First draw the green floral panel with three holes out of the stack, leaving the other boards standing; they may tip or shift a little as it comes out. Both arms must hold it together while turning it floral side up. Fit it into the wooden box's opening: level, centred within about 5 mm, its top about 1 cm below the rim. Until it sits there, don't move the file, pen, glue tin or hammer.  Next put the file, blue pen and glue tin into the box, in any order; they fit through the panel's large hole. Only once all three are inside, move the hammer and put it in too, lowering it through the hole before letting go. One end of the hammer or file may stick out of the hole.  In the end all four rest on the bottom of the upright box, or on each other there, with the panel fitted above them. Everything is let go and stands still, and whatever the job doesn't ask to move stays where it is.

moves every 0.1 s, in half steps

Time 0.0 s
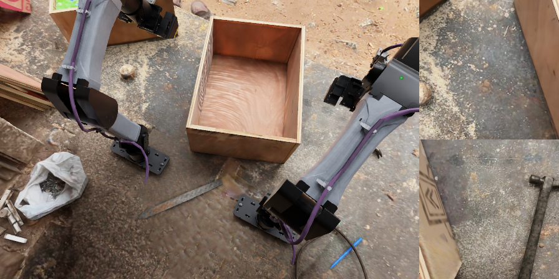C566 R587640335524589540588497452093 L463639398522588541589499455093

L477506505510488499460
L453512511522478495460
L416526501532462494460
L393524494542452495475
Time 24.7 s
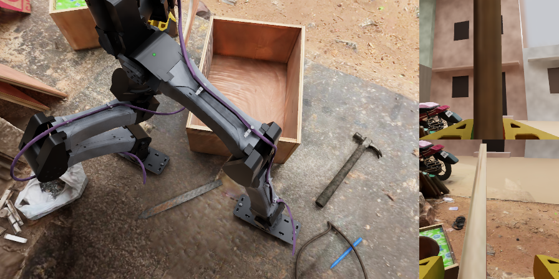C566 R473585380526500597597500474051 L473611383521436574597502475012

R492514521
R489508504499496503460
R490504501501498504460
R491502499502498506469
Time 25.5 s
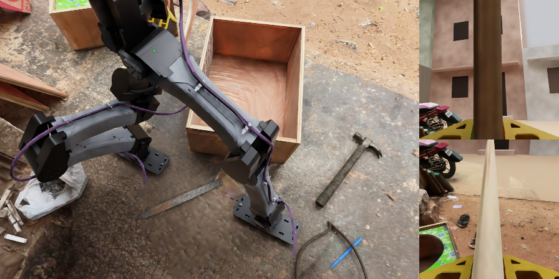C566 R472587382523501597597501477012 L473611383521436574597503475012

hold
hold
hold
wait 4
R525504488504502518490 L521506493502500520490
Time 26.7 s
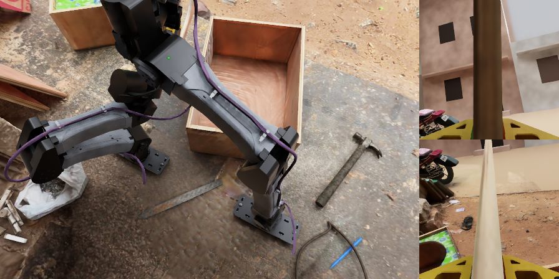C566 R481588378527502596595519473012 L478612379534439572594519473012

R579534456507500556490 L557534474505498561490
R577540457509500556490 L554538472505498561490
R577544457509500556490 L552542473507496561490
R572550456509500556490 L548544474506496559490
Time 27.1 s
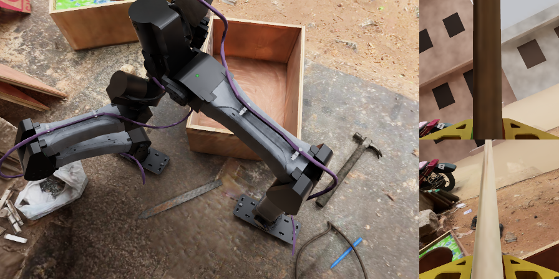C566 R494594371529506596586542471012 L485616373550447568585543471012

R568554457509498554490 L545548475505494557490
R564562457509498554490 L540552473505492557490
R564566457509496556490 L538554473507492556490
R560574458509496556490 L534558475507490556490
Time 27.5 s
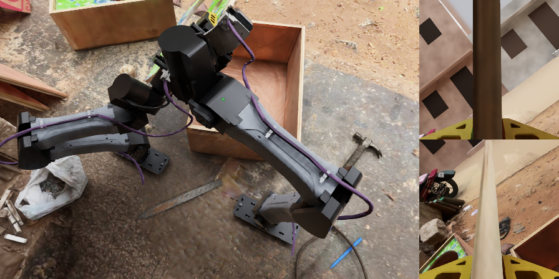C566 R505603363530509595573562471012 L492622367563458565572563470012

R556578459509496556490 L532560475507490556490
R552584458509496554490 L528564475507490555490
R550588459509498554490 L524566476509492554490
R546594458509498554490 L523570474508492552490
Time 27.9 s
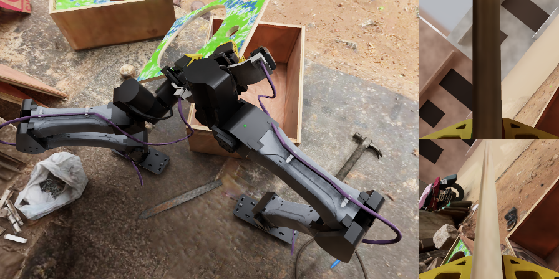C566 R515615356529513595555579473012 L497630360573472562554579472012

R545600456508498552490 L521574473507494550490
R537598459506498546490 L519570473508494544490
R533592464504498539490 L516564476506496538490
R526576471501498529490 L513554481505496528490
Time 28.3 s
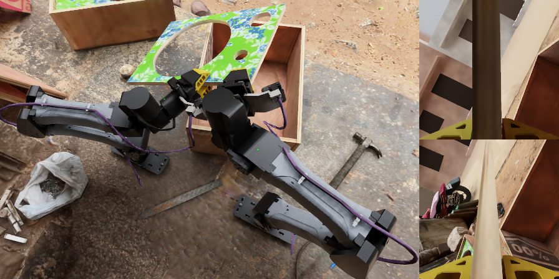C566 R521628350527515595536590475012 L501639355578486561536590474012

R521568474501498523490 L510548484503498524490
R517564476499498517490 L510544484504500520490
R517566476498498515490 L509542482504502518490
R513552481497496509490 L507532487502500512490
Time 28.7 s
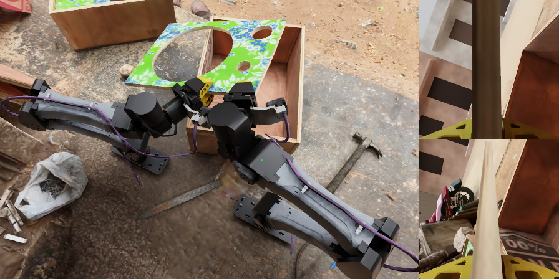C566 R523636347526516595527593476012 L502644352580493560526593476012

R510538486497496503490 L504522492502500506490
R505528490 L501514496501500502521
R504524492496496499490 L501512497501500502521
R504524492 L497512503501494502516
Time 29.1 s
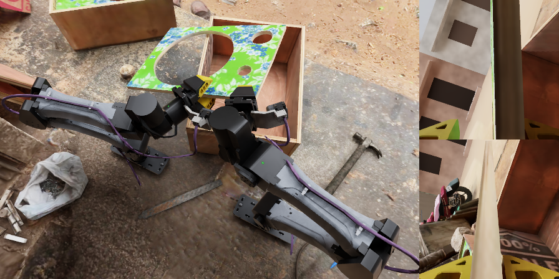C566 R524638347526518595527593475012 L502644352580493560526593476032

R504514492 L492514509501490504500
R502514493 L479508492499486503500
R501510496 L464504478498480501500
R502508499 L459490469490482495500
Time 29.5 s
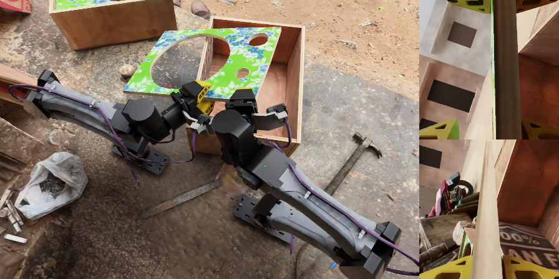C566 R523639346521519596526593476012 L501644346581494559525594476033

R508504499 L459476475483482486500
R515502500501508496490 L462450512471472476500
R522500497501512496490 L465420541458468461500
R527500498500516494490 L461390563450464449540
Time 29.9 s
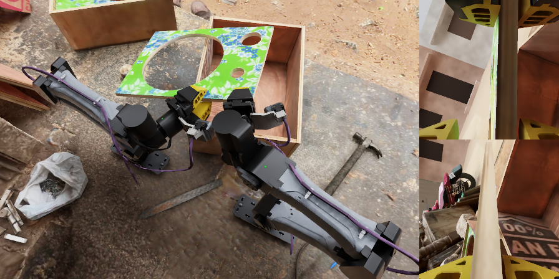C566 R521638346519518597524595478012 L499641344576494564530591473043

R525504498499514492490 L451368576444460436540
R516510497496508489490 L437368585443456432536
R509520495490502482490 L427372588444452428517
R501536496481498474490 L411368595442448424507
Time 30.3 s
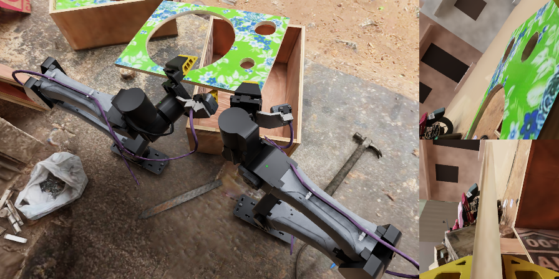C566 R525632346527510596510599487012 L498628349569493572546581464092

R496548495475494468490 L396364602440442416500
R490562495469490462490 L372358612439432408500
R486576494463486455490 L351356620437422400500
R482590495458482446490 L333356622439416393500
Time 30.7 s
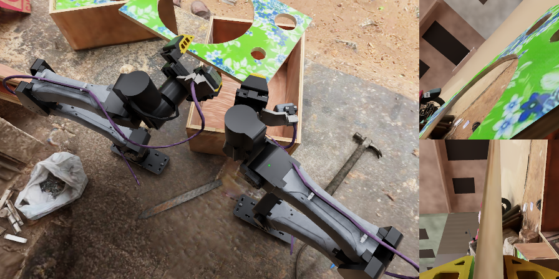C566 R527625346530504595496600497013 L498618356560494580559571461092

R481598493454482439490 L315352619441412386500
R479610494447480431490 L303352621448404382500
R500500500500500500490 L500500500500500500500
R500500500500500500490 L500500500500500500500
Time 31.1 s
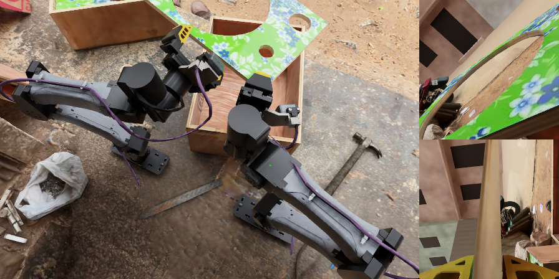C566 R529624346532502595491600501013 L498616359555494584561571465091

R492504501 L494500495
R492504501496496495490 L495500497496502495500
R492506502496496495490 L495502497496502495500
R492506502496496495490 L496502499
R491512499493496492490 L497510497497502499500
R491518497490494488490 L498518494498504501500
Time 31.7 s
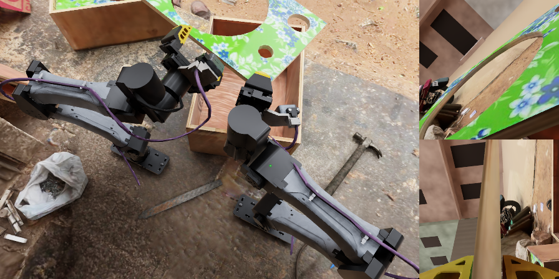C566 R529624346532502595490599501013 L497616359555494583561571465091

R492526494489494487490 L498526494497506503500
R492532494487494485490 L500536494498506507500
R489540493484494482490 L502544493499506511500
R489542491481494479490 L502546493499508511500
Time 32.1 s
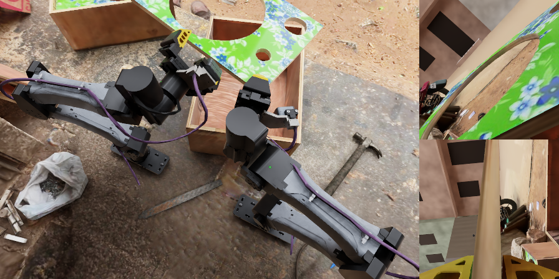C566 R528626345531504595492600498013 L497619358557495582558573464091

R488544489481492479490 L503548491497508511500
R488546489480490477490 L501550491497508511500
R486548490480490477490 L499554490498506513500
R484550490478488478490 L495556491498506513500
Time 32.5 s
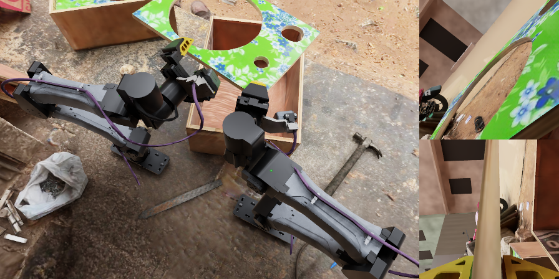C566 R528630343529507595497600493013 L497624356562498578552576461091

R482548489478488478490 L493556492498504515500
R484546488481488479490 L491556492498504515500
R482546489481488479490 L489556493500502515500
R482546489481488479490 L490556495500500515500
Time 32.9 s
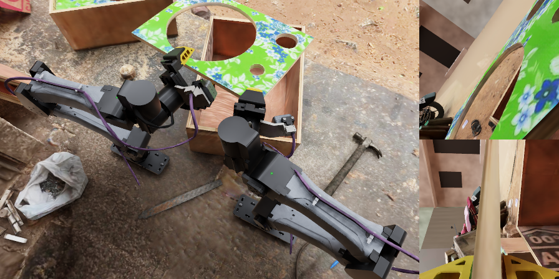C566 R526635342526512596503599487013 L496630354566501575545579459091

R482544491481490481490 L490554495500500513500
R482542491481490481490 L491552497500498513500
R482542491482490483490 L489552497500498513500
R481542493484490482490 L487552498500498513500
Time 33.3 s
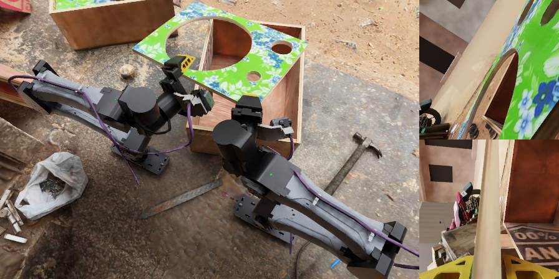C566 R525638340524516596508598482013 L495635352570504571539581457091

R482536495486490483490 L486544502499494511500
R482532497487490485490 L485536507499492509500
R485524498489492487490 L486540502500488506500
R485520500490494488490 L485548498501486504500
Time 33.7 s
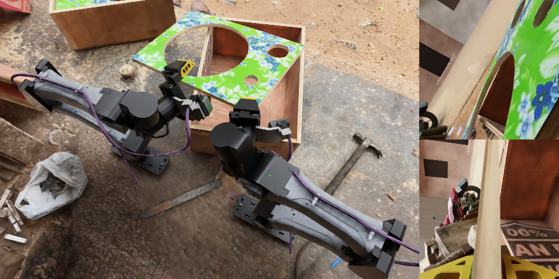C566 R524641340523518596512597479013 L495638350571506570536582456091

R487518500491494490490 L486546488509492510500
R490514501493496492490 L488540483515496514500
R490508501496496495490 L490526480523500520500
R490508501496496495490 L490532480536500535500
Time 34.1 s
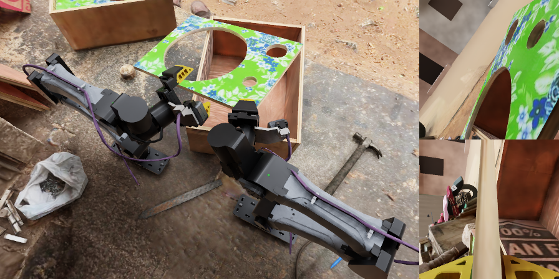C566 R524642340523519596514596478012 L494637345577503564538578451090

R490506501496496495490 L491536478547502544500
R492506502497496497490 L490536476550502545500
R492506502497496497490 L490532476549504543500
R492506502497496497490 L492528475548504539500
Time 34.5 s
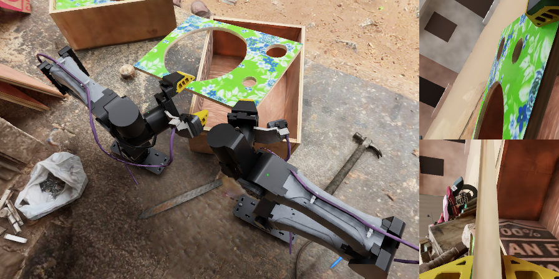C566 R523642340523519595514596478012 L494635338584502555528585455090

R492506502497496497490 L493528490542498535500
R494506502497496497490 L493532504539490530500
R496504499 L493534513534486527500
R496504499 L493536513531486526500
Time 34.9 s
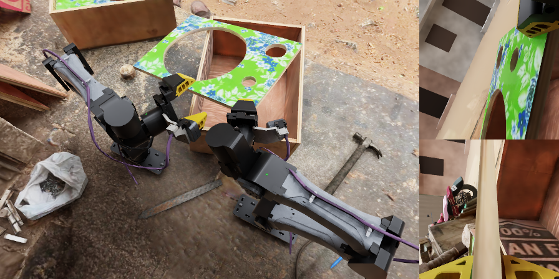C566 R523642340523519595514596478012 L494634336585501552524588459090

R496504501 L493540513529486526500
R496504501 L493540513529486526500
R496502501 L497538509529488524500
R497502499 L497534505524492522500
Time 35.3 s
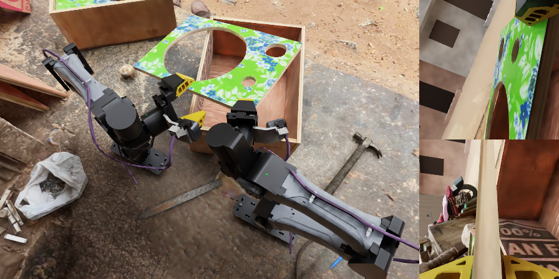C566 R523642340523519596515596478012 L493635337583502556522590464090

R498504501 L501530502521494519500
R498504501 L501528502517498515500
R497504499 L500520500512500511500
R496504499 L500518500509500510500
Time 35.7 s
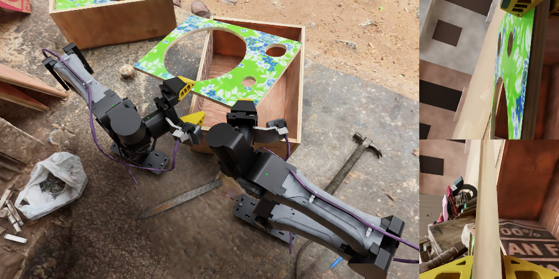C566 R523642340523519596515596478012 L493637338582503558518593469090

R497504499 L500512500506500506500
R498504501 L500508500
R498504501
hold
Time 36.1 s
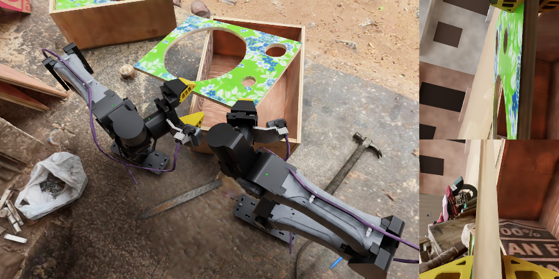C566 R523642340523519596515596478012 L493639338582504558515595472090

R497504499
hold
hold
hold
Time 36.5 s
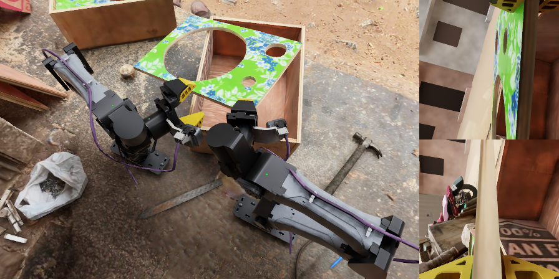C566 R523642340523519596515596478012 L493639338582504558516595472090

hold
L497482509488494489500
L493464519474488479500
L491438526459486465500
L489412533447482452500
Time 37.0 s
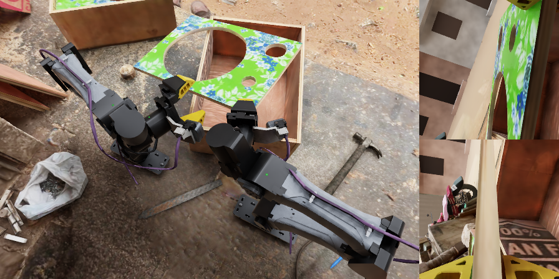C566 R523642340523519596515596478012 L493636339579503561524591465090

L485396540443482445500
L484390543439480440500
L480392544441480439500
L480394542443480438500
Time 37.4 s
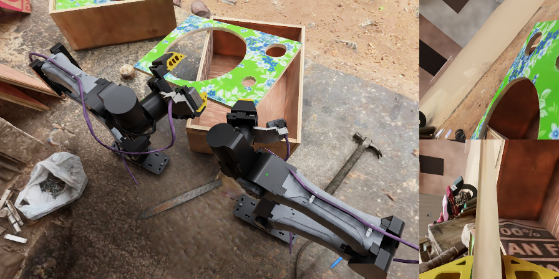C566 R523642340523519596515596478012 L491622346571501570550570448090

L478402545447480437500
L477406547451478438500
L475410548455476439500
L475408548457476436500
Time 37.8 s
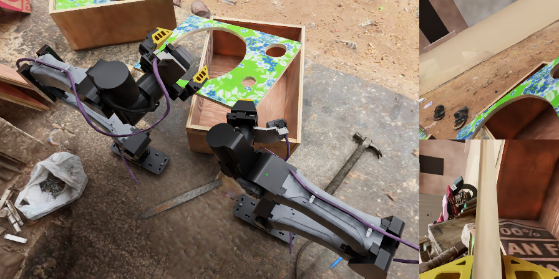C566 R523642340523519596515596478012 L488610353560499580573541445090

L476410550459472435500
L475414554463470436500
L484428555470468444500
L493440557475466453500
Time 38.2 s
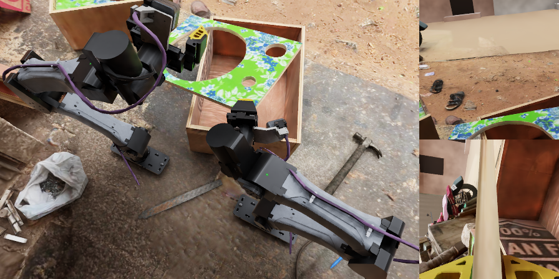C566 R523642340523519596515596478012 L485598362540499591591507460090

L531462557477478467500
L566482557479492479500
L607528554470516497500
L635562550461536508500
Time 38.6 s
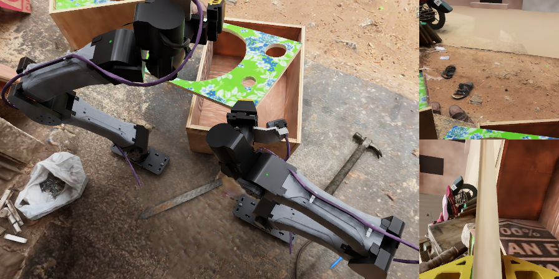C566 R523642340523519596515596478012 L495596374528506596596496473090

L630590539445544513500
L618608528435544514500
L592606511427536508500
L571600499424528505500
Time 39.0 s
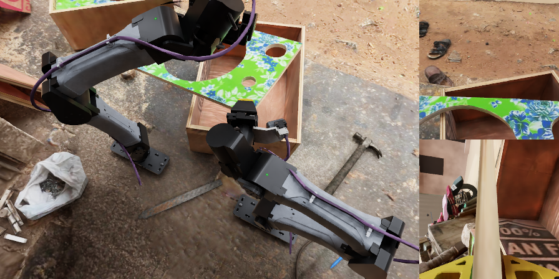C566 R523643340523519596515596478012 L511612382537533587592498462090

L554594485423518501500
L543588476421510502500
L533576466422500497500
L527564460421492496500
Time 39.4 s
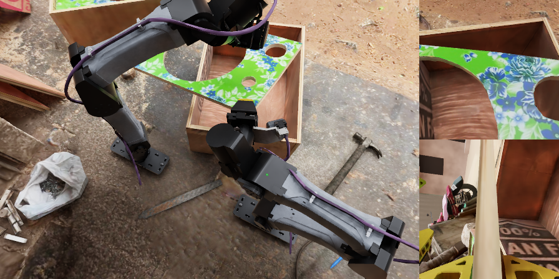C566 R523643340523519596515596478012 L521628382537566565592485463090

L523546453426484492500
L524528449432478490500
L532522467448480495500
L536524487464486499500
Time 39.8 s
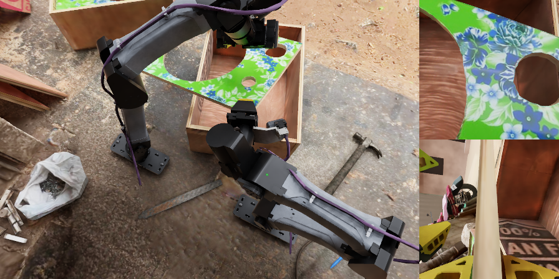C566 R523643340523519596515596478012 L527634379533581548594474479090

L521522493478492503500
L506512494486498502500
L496494493491500499500
L496482495494502495500
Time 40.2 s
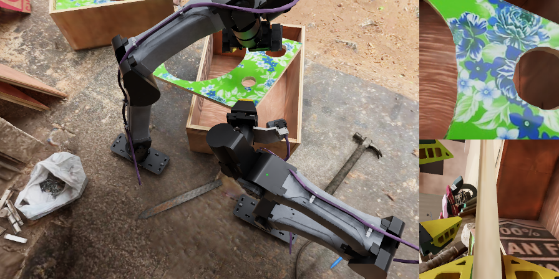C566 R523643340523519596515596478012 L529637378529585543596475484090

L499484496496502495500
L501488497
L501494497
hold
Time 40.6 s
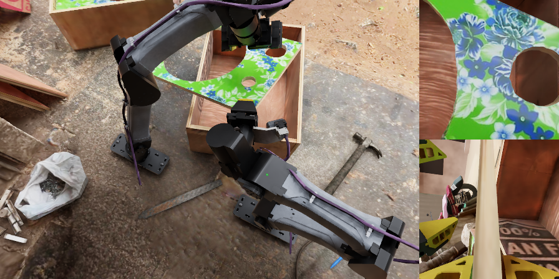C566 R523643340523519596515596478012 L529636378531585542595473484090

hold
hold
hold
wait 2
L509518508492504502500
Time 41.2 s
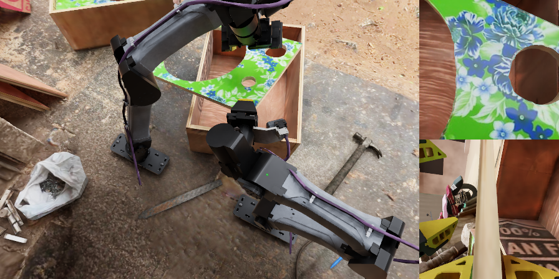C566 R523643340523519596515596477012 L529636378531586541595473484090

L517536515487510504500
L521554527481510506500
L522562531480510509500
L525562528483508507500
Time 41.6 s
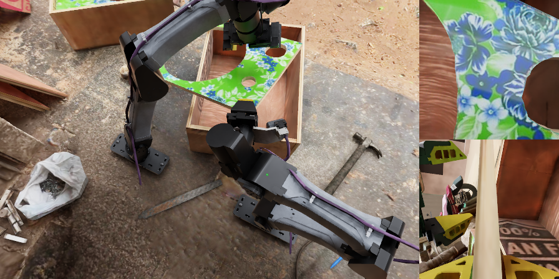C566 R523643340523519596515596477012 L530644383527591532596477486090

L527560525487508506500
L524554517491506505500
L522556516494504506500
L516544510495504506500
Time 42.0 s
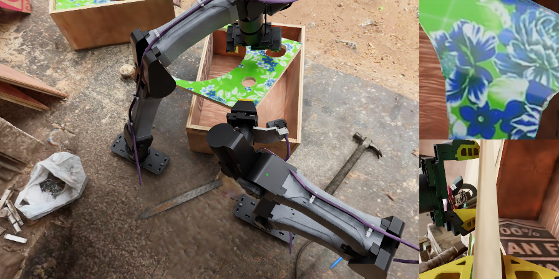C566 R523643340523519596515596477012 L532651386523593527597480486090

L513534507
L509520503
L509514501
L507514502
